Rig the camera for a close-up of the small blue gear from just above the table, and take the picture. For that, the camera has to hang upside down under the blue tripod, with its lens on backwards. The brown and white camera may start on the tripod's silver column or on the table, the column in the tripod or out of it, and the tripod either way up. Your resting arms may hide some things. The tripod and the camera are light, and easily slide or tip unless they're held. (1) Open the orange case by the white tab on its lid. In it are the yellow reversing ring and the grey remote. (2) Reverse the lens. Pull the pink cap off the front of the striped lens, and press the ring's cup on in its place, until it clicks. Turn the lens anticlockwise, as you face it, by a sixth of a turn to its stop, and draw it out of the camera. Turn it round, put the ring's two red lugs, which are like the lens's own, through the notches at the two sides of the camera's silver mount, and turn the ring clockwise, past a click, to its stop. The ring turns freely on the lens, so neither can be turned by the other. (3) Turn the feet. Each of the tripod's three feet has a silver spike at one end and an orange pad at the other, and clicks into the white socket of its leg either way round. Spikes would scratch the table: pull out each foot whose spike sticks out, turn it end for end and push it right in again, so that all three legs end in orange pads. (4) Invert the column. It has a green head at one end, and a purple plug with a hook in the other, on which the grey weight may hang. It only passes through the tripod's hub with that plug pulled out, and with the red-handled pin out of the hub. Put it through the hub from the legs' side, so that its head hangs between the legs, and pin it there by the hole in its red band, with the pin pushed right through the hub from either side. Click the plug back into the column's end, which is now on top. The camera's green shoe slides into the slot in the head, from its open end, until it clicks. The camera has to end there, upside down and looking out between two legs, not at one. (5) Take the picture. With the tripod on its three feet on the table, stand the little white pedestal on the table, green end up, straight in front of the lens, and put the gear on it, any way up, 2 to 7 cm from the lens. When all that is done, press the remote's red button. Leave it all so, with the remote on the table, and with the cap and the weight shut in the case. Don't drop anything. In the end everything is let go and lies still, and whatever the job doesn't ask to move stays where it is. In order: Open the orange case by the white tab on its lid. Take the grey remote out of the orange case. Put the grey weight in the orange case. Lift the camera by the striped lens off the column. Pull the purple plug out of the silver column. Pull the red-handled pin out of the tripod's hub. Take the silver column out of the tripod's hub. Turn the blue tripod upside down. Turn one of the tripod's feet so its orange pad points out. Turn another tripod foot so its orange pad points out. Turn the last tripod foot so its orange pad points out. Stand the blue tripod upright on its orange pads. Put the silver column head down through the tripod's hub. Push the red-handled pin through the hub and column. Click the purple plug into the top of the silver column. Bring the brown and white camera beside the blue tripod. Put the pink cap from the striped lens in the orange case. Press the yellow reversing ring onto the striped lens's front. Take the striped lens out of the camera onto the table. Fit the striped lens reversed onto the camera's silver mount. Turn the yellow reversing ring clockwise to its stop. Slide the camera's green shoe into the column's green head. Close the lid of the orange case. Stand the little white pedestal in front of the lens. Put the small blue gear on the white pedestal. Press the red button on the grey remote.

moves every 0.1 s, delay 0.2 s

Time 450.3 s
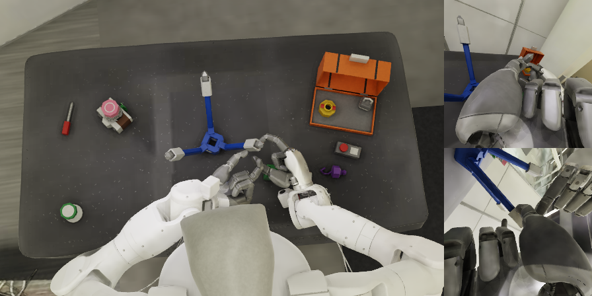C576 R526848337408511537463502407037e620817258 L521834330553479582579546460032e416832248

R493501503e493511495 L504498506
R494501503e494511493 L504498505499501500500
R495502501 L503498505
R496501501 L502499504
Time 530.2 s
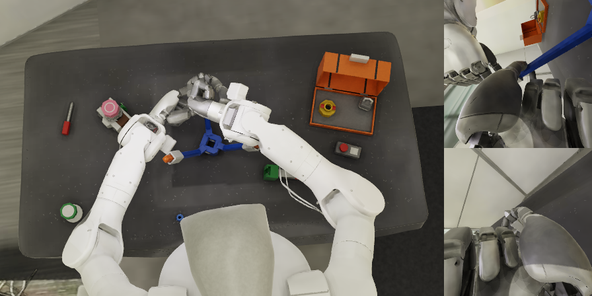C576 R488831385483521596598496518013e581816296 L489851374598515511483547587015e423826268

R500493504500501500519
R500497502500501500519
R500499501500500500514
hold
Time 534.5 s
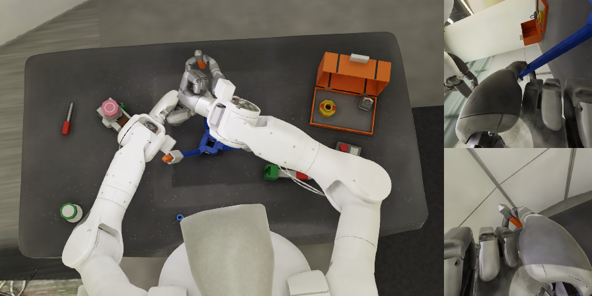C576 R488805387493490599595470504013e581801304 L489851375598515511483547587015e423826268

R500486498507502495490
R500486498507502495490e502481505
R500490498505501497490e503479505
R501488499506501496490
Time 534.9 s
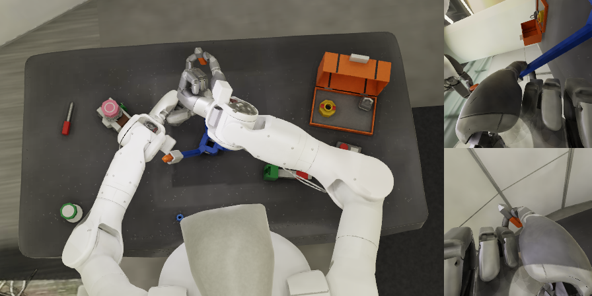C576 R488800386495482598593463498013e582796305 L489851375598515511483547587015e423826268

R501488499508501494490
R500486499508502494490
R500489499506502496490e499480504
R499490499509501493490e499476504
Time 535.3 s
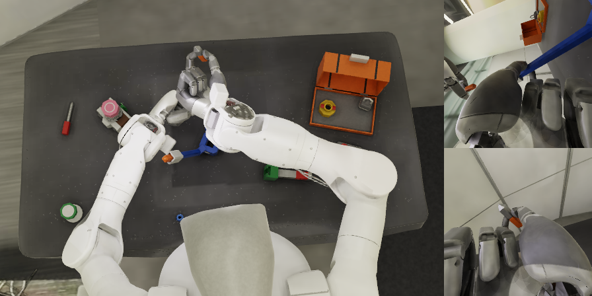C576 R488794386495472596590457492013e582790306 L489851375598515511483547587015e423826268

R500488501513501489490
R499494502514501488490
R498498503514500488490
R498500503513500488490e494485502
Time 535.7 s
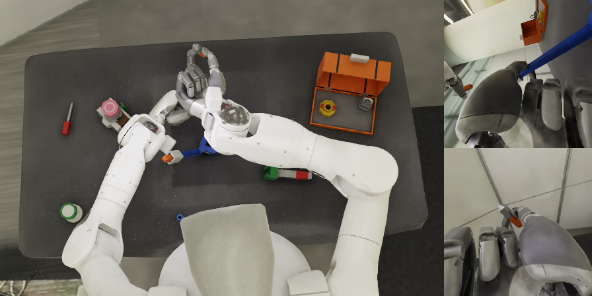C576 R488791386492457590583447483013e581783308 L489851375598515511483547587015e423826268

R498500503513500488490e493483502
R498498503514500488490
R498499503514500487490
R498499503514500487490
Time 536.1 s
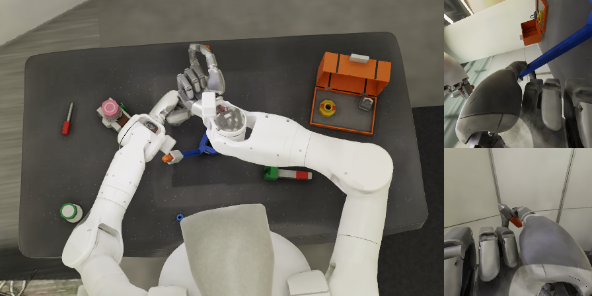C576 R487791387482443580572437471013e578779308 L489851375598515511483547587015e423826268

R498500503513499488490
R498500502513498488490
R498499501513498488490
R499499500513497488490
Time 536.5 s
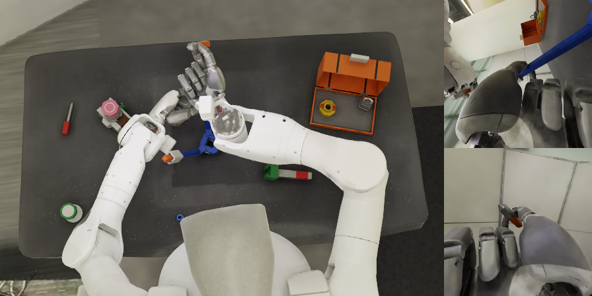C576 R487791389469432567560432458013e576776309 L489851375598515511483547587015e423826268

R500500499513496487490
R501500499512495487490
R502499499512495488490
R502499499512495488490
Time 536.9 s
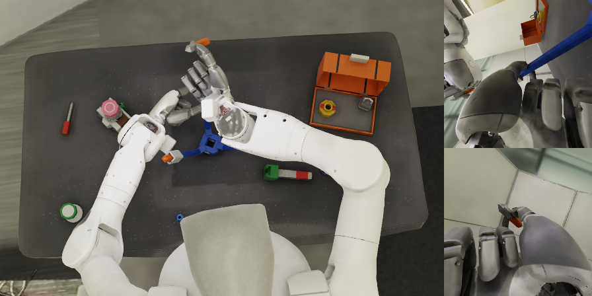C576 R486791388452428551550430449013e576774309 L489851375598515511483547587015e423826268

R501499499512494488490
R502499499513494488490
R502499499513495487490
R501499499512495487490e507501499
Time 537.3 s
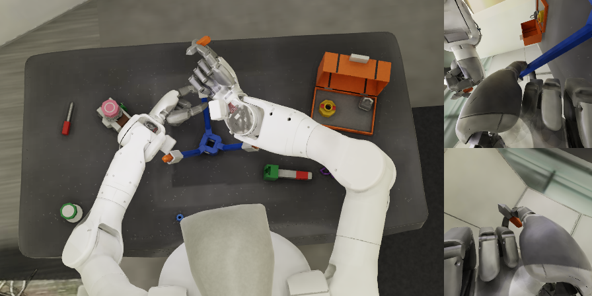C576 R487790388436431533542433439013e577771308 L489851375598515511483547587015e423826268

R501499499512495488490e508503499
R503501499511495488490
R501500498512495488490
R501503499512495487490
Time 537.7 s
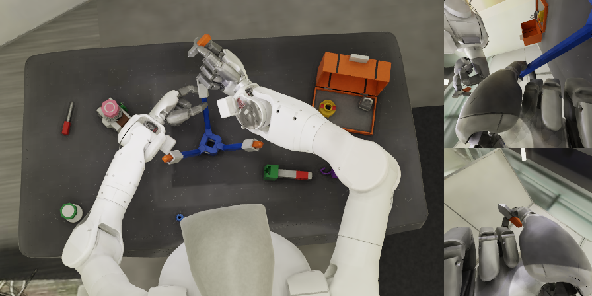C576 R487790387421440515535437431013e579770308 L489851375598515511483547587015e423826268

R500508499511494487490
R500511500508494488490e503506500
R499513500506495489490e503509500
R502515501505497491490
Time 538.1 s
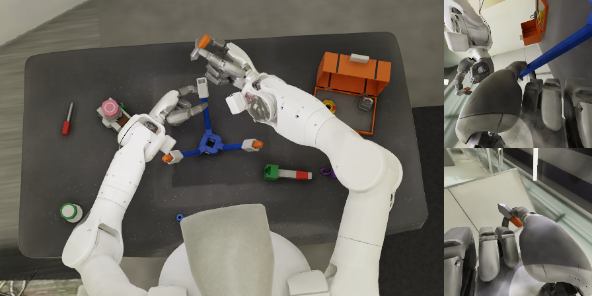C576 R487793387411455499530443424013e578769308 L489851375598515511483547587015e423826268

R500509500503498495490
R499509500503497495490
R499513500504496492490
R499515500504496491490
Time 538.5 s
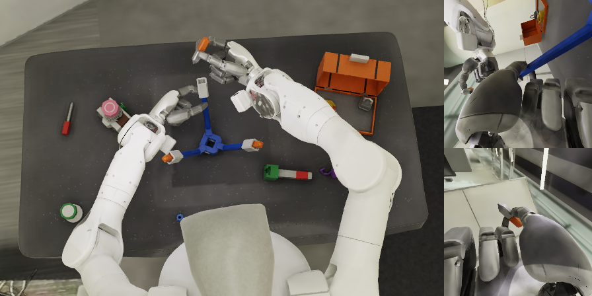C576 R488797387407464493527444421013e578771308 L489851375598515511483547587015e423826268

R499511500504497493490e500507501
R499512500504497493490e501509501
R501514501504497492490
R499514500504496492490
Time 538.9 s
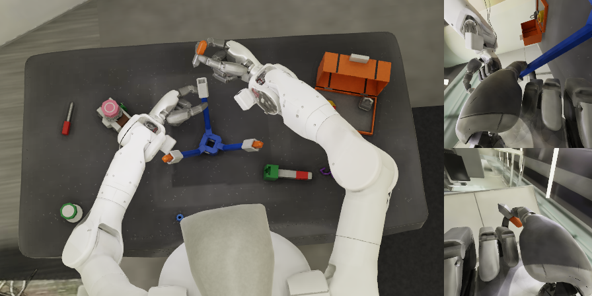C576 R488803387404477487524446419013e577772309 L489851375598515511483547587015e423826268

R499512499503497493490
R499513499503497493490
R499513500504497492490
R498514500504496492490
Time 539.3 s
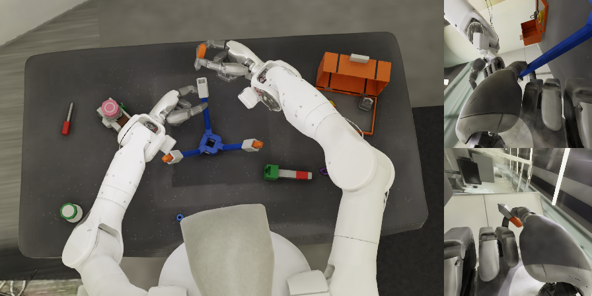C576 R487808388402488481522448417013e575774309 L489851375598515511483547587015e423826268

R499512500504496493490
R499512499503497494490
R499511500503498494490
R499510500503498495490
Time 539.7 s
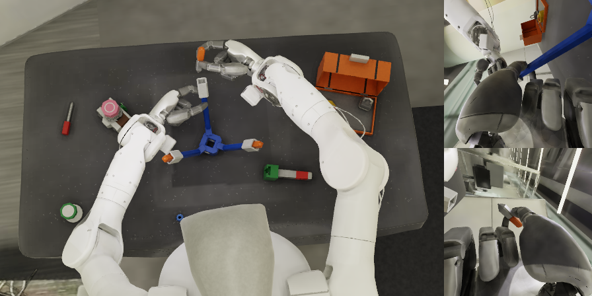C576 R487813388403500476521451415013e572775309 L489851375598515511483547587015e423826268

R499508499503497495490e499506500
R499507499502498495490e500506500
R501507501501499496490
R500506500501499497490
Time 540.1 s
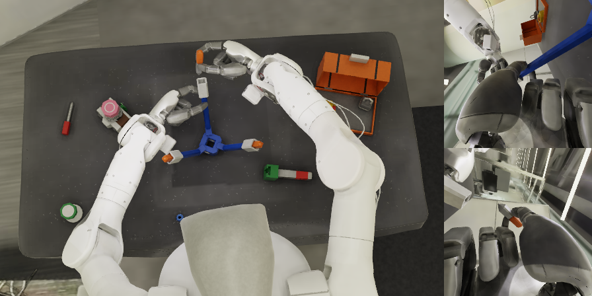C576 R487817388404508474519453414013e571776310 L489851375598515511483547587015e423826268

R499506499501498498490
R500505500502498498490
R500505499502499497490
R499504499501499497490
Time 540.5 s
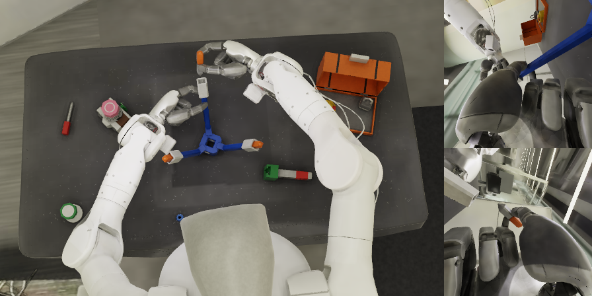C576 R487819388405513472519454413013e570777310 L489851375598515511483547587015e423826268

R499504500501499498490
R499504500501499498490
R500504499501499498490
R500504499501499498490
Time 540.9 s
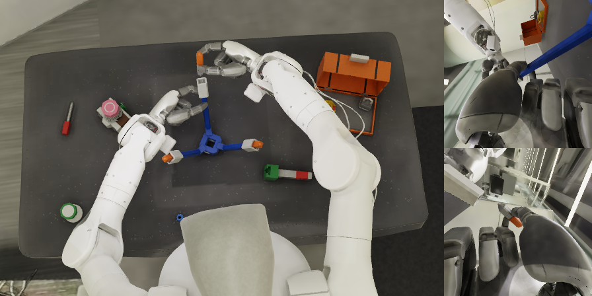C576 R487820388406516471519455413013e569777310 L489851375598515511483547587015e423826268

R499504500501498498490
R499504500501498497490
R499505499
R500504499501499498490
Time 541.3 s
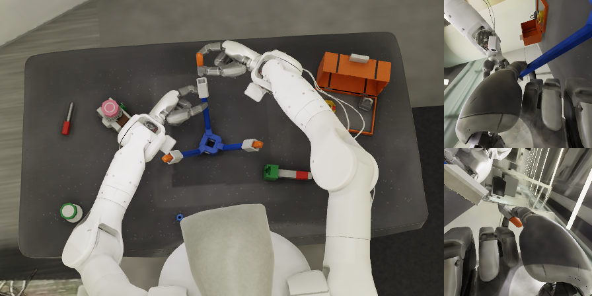C576 R487822388407520470519455413013e568778310 L489851375598515511483547587015e423826268

R500504499502499498490
R500503500
hold
hold
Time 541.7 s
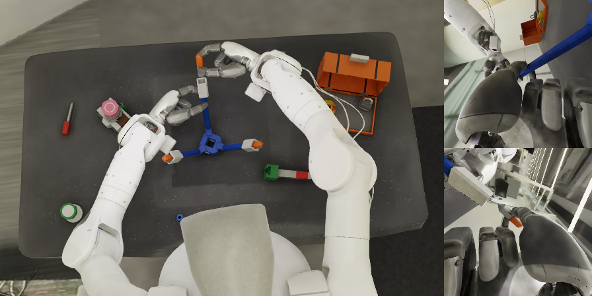C576 R487823388408523470518457412013e567778310 L489851375598515511483547587015e423826268

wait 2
R500505497502501497490
R500509496505502495490
R501507498505502496490
R501507497
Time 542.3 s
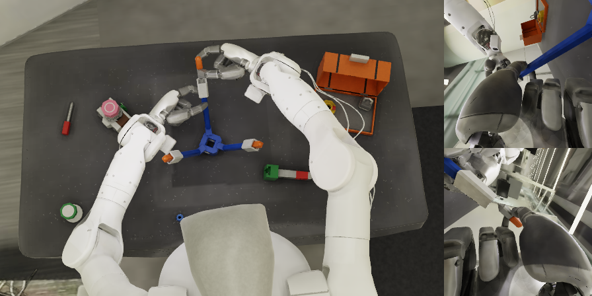C576 R487825387408527472516459410013e567777310 L489851375598515511483547587015e423826268

R501507497
R501507497
R501506497
R501505498
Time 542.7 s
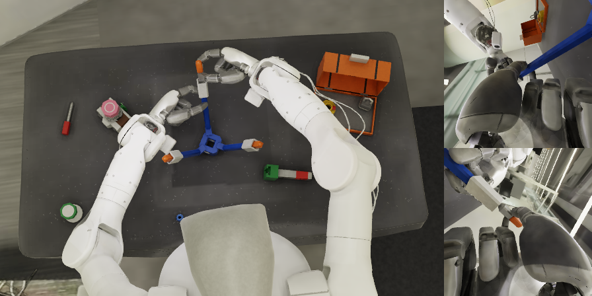C576 R487828386408529473514461409013e569776310 L489851375598515511483547587015e423826268

R501505498
R501505497
R501505497
R501506497e506505500
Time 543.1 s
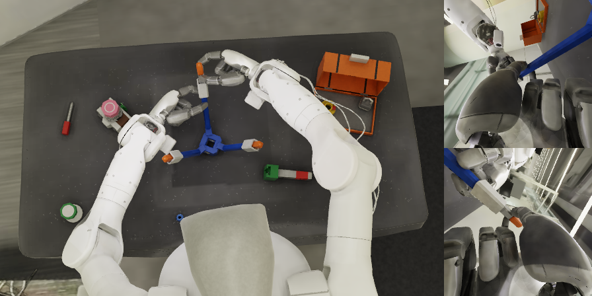C576 R487830385408529473514461409013e569777310 L489851374598515511483547587015e423826268

R500507496e506506499
R500507496
R500507496
R500508495
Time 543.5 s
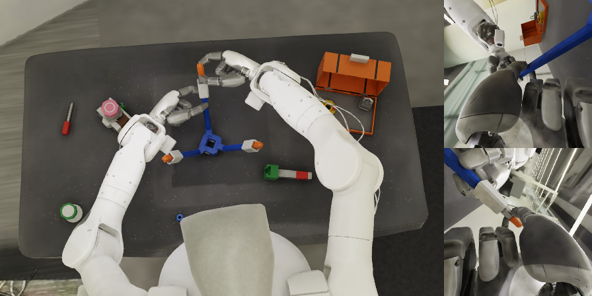C576 R487830385408529474514462409013e570778310 L489851374598515510484547587015e423826268

R500504497
R500504497
R500504497
R501504497
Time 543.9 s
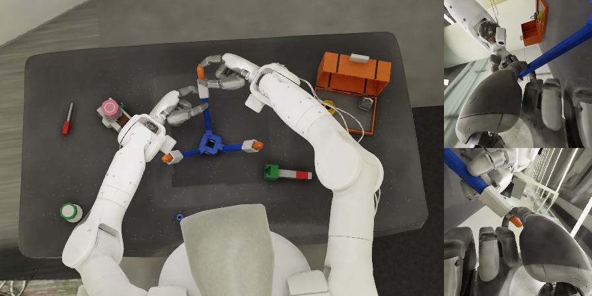C576 R488833384408529473514461409013e571779310 L489851374598515510484547587015e423826268

R500504497
R500505496
R500505496e505505499
R500505497e505505499
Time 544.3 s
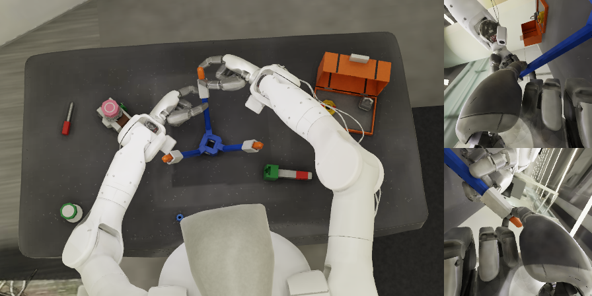C576 R488833384408529474514462409013e571779310 L489851374598515510484547587015e423826268

R500505497
R500505496
R500505497
R500505497
